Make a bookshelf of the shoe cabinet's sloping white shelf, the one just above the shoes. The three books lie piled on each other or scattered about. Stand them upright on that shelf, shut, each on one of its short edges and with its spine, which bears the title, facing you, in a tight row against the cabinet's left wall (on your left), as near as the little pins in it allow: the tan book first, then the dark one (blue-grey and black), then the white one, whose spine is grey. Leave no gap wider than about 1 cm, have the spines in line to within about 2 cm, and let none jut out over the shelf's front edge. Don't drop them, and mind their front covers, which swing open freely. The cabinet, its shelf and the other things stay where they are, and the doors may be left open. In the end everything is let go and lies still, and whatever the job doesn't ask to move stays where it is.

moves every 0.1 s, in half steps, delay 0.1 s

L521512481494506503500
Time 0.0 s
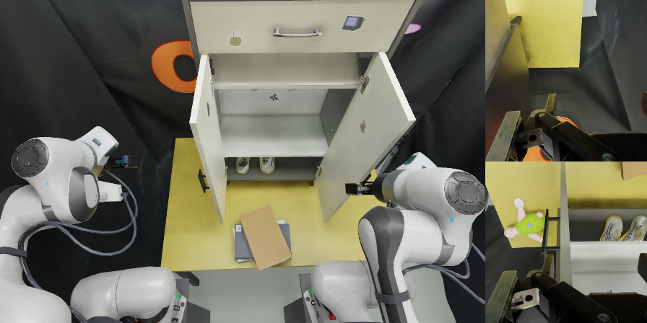C559 R581678335496589546400497497088e572666194 L400675356499587549400501496088e421635206

L541524461487514506500
L560534445481520510500
L557526449487518510500
L560526443487520510500
L561528435486522512500
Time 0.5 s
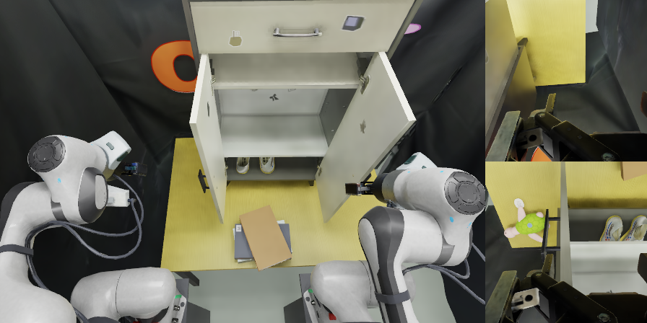C559 R581678335496589546400497497088e572666194 L407680350499592539400497504088e419636205

L566534428482524512500
L556526439487522510500
L556526439487522510500
L561528437487524508500
L567534432483526510500
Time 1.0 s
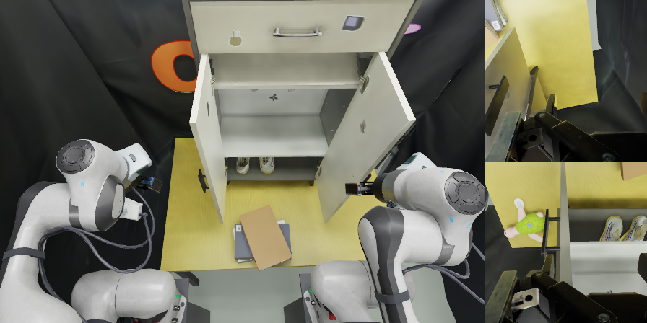C559 R581678335496589546400497497088e572666194 L417686340496596528402491517088e416640202

L558528443487522506500
L560530441487522506500
L563532438485522506500
L570536430483524508500
L558528443487520506500
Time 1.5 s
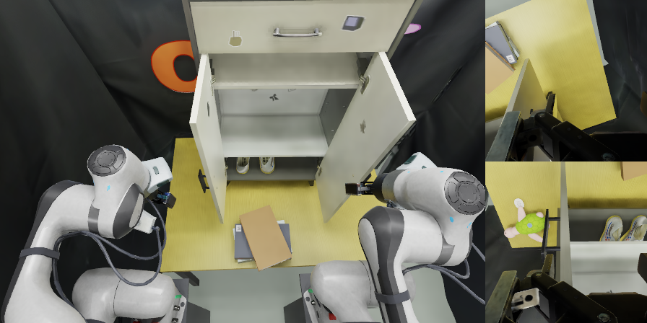C559 R581678335496589546400497497088e572666194 L427692331493598518405488529088e412642201

L558532443485522506500
L558536441483522506500
L565542436481524508500
L553534450485520506500
L555540453483520508500
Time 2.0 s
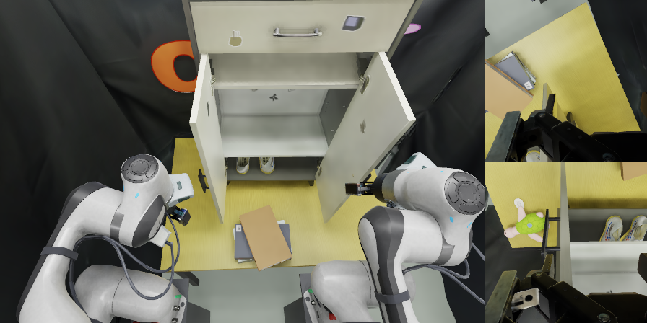C559 R581678335496589546400497497088e572666194 L437699321489599509411486543088e407642202

L559546451479522509500
L566554446474524511500
L570562445472528512500
L570566447470528512500
L567568450470528512500
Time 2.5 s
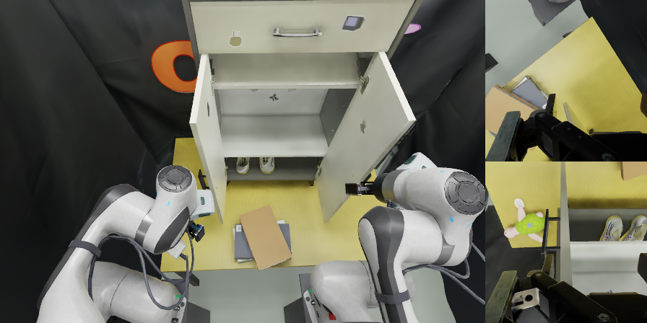C559 R581678335496589546400497497088e572666194 L446707313482598500419485557088e404637206

L566572456472530511500
L567574462472530511500
L565572466472530511500
L562576472472530511500
L564580476472532511500
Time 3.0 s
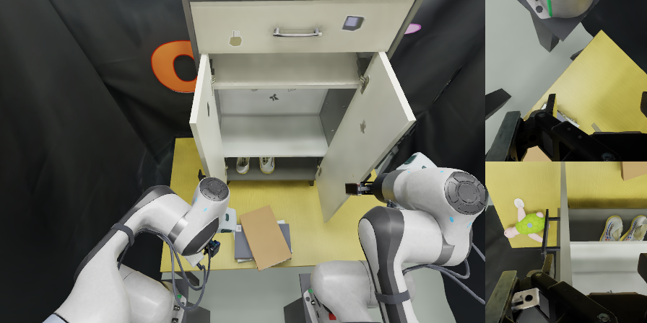C559 R581678335496589546400497497088e572666194 L456722305471595490433487573088e407623221

L561580478472530511500
L559586481472530511500
L556588485474530511500
L551592493474532511500
L536566501481524510500
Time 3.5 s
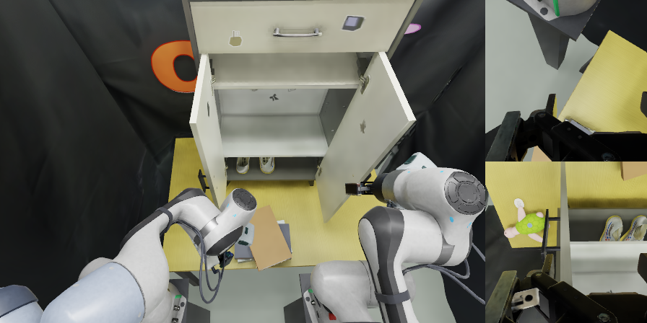C559 R581678335496589546400497497088e572666194 L465738301462591484448493585088e418613240

L536566505487526510500
L537568509493528509500
L541578507499532510500
L536566503501524508500
L543570498507524507500
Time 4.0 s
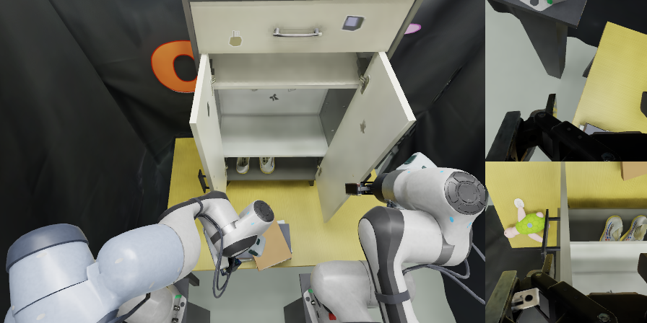C559 R581678335496589546400497497088e572666194 L470752301454588487465495593088e429609261

L547574496513526506500
L549574496518526504500
L556578487524528501500
L561582484531530498500
L561578478537530495500
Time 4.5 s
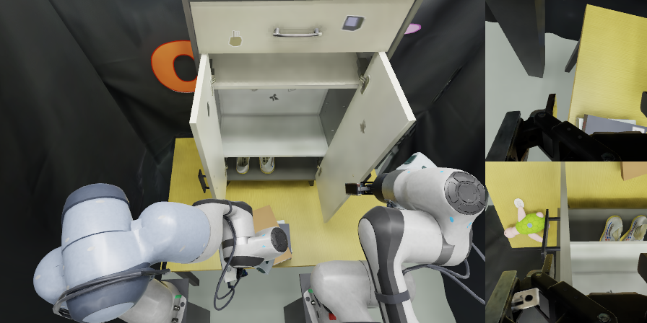C559 R581678335496589546400497497088e572666194 L477764301451587509483480597088e439612279

L562572472539528493500
L558564473541526491500
L555556481545526492500
L550546488550526490500
L550540490552524491500
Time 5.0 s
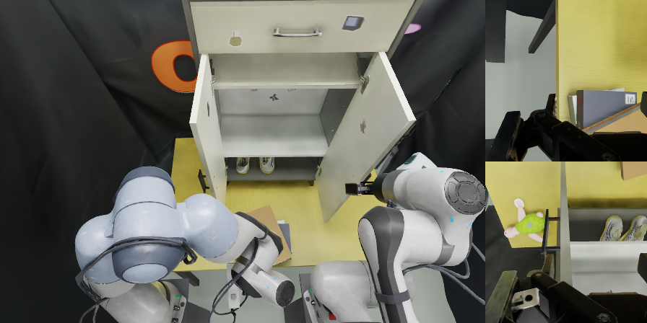C559 R581678335496589546400497497088e572666194 L485775296459583537497458591088e452619290

L550538490552524489500
L549536492552524487500
L549536492552524485500
L547536492552524485500
L548538490552524485500
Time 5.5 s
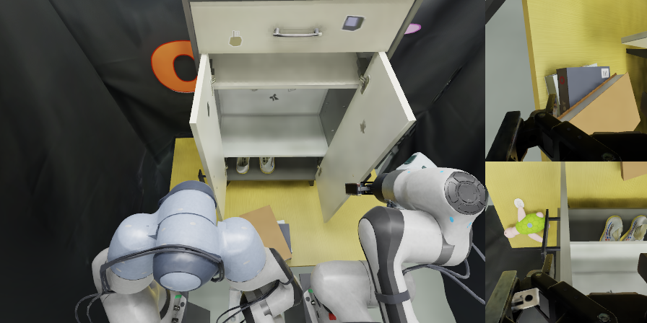C559 R581678335496589546400497497088e572666194 L492781294472568567507431572088e469630287

L550538490553524483500
L550542490553524483500
L552544491553524483500
L552546491553524483500
L554548491553524483500
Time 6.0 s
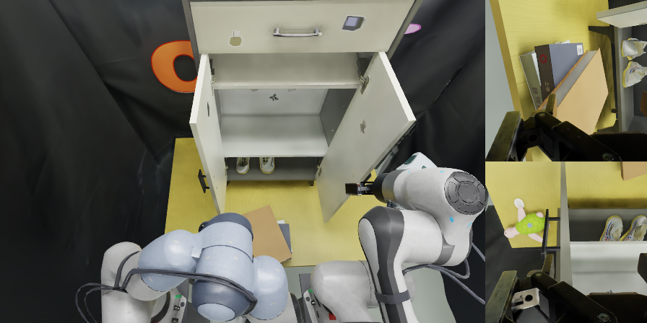C559 R581678335496589546400497497088e572666194 L498786291488544589509411546088e486647275

L554552491553526483500
L556554491553526483500
L557568499553526483500
L556576505551524482500
L545566508538520485500
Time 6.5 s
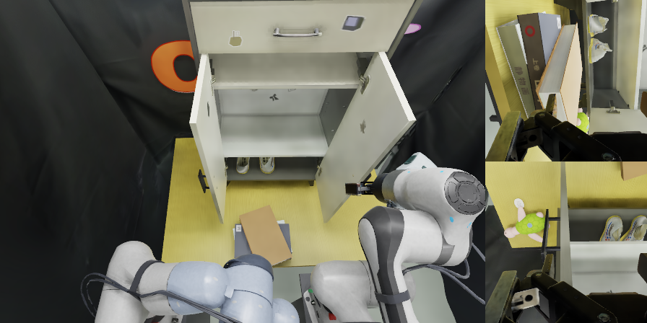C559 R581678335496589546400497497088e572666194 L506795290504515599506401515088e495671258

L534562519526514489500
L525550523513508492500
L525536527507504493500
L523526527503504492500
L521520521503504494500
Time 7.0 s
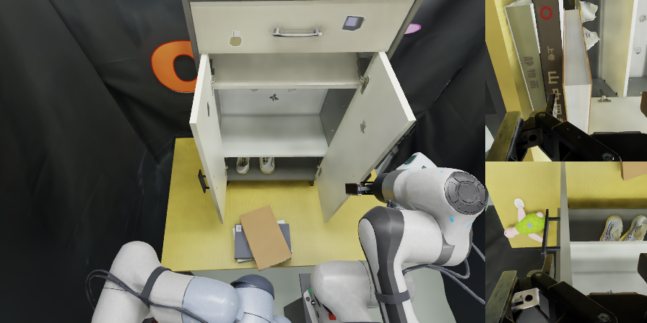C559 R581678335496589546400497497088e572666194 L509807294510501600503400500088e496691250

L516520516501504496500
L512522514501506496500
L512522514498506498500
L510522513498506498500
L510522513
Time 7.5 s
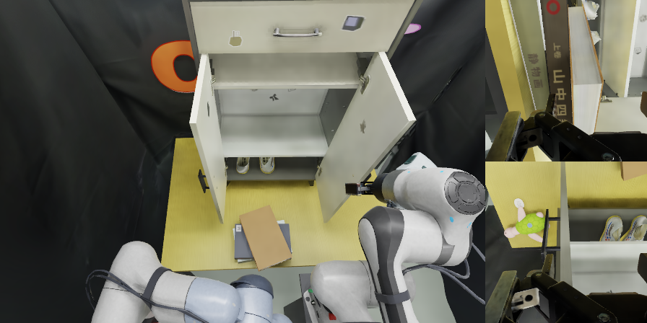C559 R581678335496589546400497497088e572666194 L510810296510500599502400500088e496694251

L511518511
L511514509
L511510508
L511506506
L512506504
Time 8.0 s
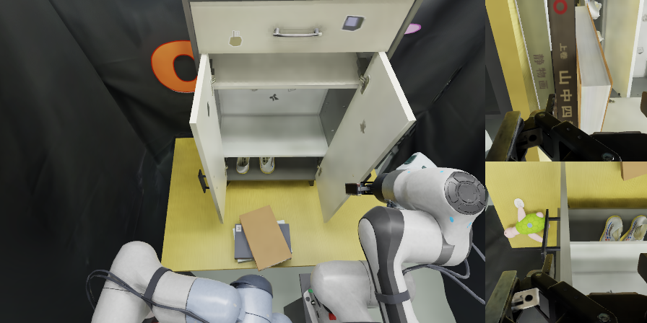C559 R581678335496589546400497497088e572666194 L511812297511500599502400500088e496696251

L508504503
L504502503
hold
hold
hold
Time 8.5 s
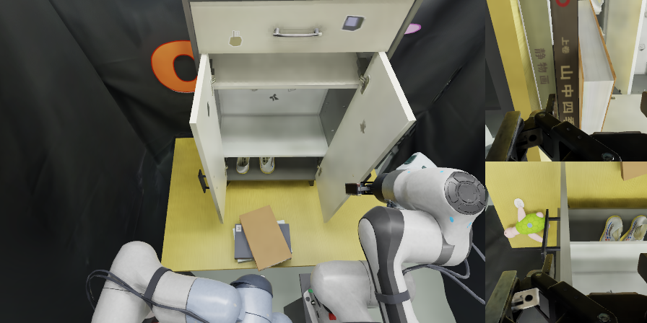C559 R581678335496589546400497497088e572665194 L512813297512500599501400500088e496696251

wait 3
R470504496491494505500 L500498516
R441508492483488510500 L500496530
R417510489476484515500 L501496540
R401506489472480516500 L497492550
R395502488469480518500 L497490552
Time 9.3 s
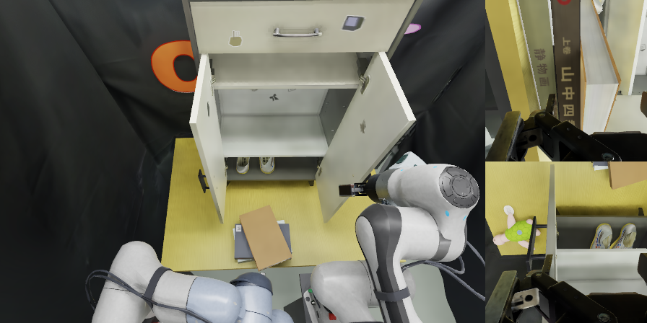C559 R574681334490591540401492492088e574663195 L513813301512500599501400500088e497696253

R399498489469482518500 L500488548
R399498487467482518500 L502484547
R399500487467482518500 L504482547500502498500
R405500488470482516500 L504480543
R403506487469482518500 L502480529
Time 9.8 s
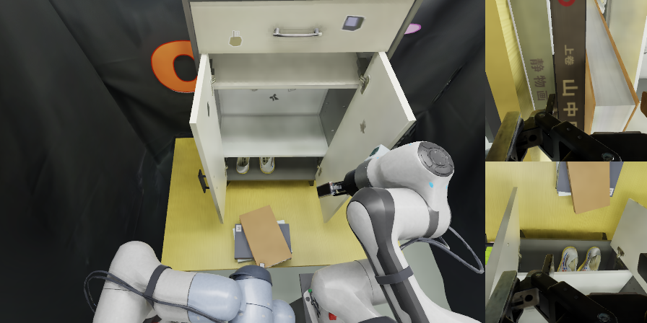C559 R556683332475594522404479482088e583651201 L512814310512499599500400499088e497696257

R401512487469482520500 L502480514
R407514488469482518500 L502482502
R409522490471482520500 L504482497
R410528494471482522500 L504482497
R413530499475482523500 L504482497
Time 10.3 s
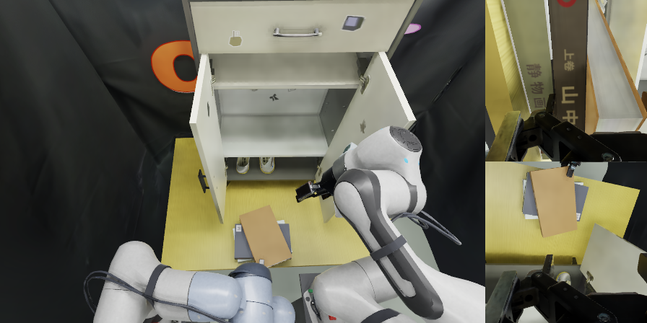C559 R540688329464593502409465476088e589639211 L512813313512499599500400499088e498696259

R417540505477482525500 L503482496498502502460
R418548507478482527500e515428589 L502486498498502502460
R421554506478482527500e510430592 L502492498500502500460
R425564506478482529500 L500496498500500500460
R429570507480482530500 L500502498502500500460
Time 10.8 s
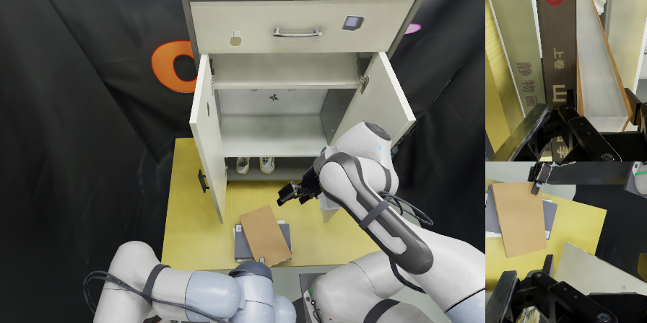C559 R526697329451586485418449474088e593627225 L513811313512501599500400500050e498692258

R432568507480482530500 L500502500502500500460
R433572503477482533500 L500500500502500500460
R433572503475480535500 L500500500502500500460
R449556505480484528500 L500500500502500500460
R457554506478484527500
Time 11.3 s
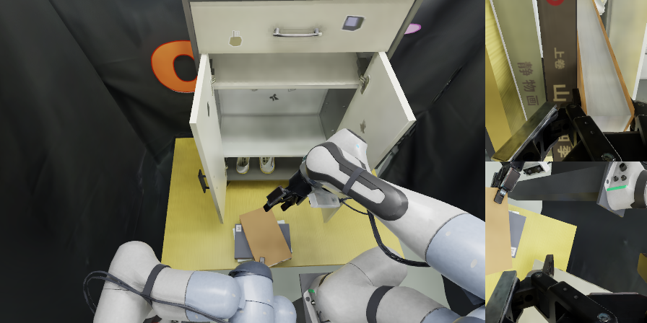C559 R514712328438570465435429474088e592615248 L513811313512501599500400501042e498692258

R457548508476482531500
R459542507473480537500
R465542506469478538500
R473540505467476536500 L501494490
R479538507465476536500 L502486482
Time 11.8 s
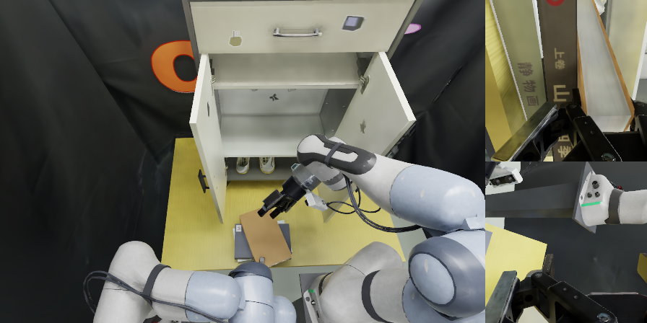C559 R508720325430548447455413481088e581610274 L513811313513501599500400501042e498692258

R485534506465476536500 L501472474
R489532507465476536500 L500458466
R491530507470478532500 L499430462
R493526507474480529500 L493406459
R493522507476484527500 L489386458498492500490
